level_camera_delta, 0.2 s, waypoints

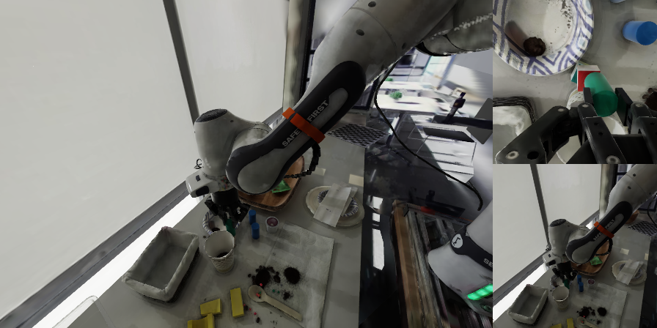R -77 450 346, 0 100 0, 94 0 -33, 29. Camera 579, -3 56 83, 100 6 0

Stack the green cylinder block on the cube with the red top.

R492509500500500500471
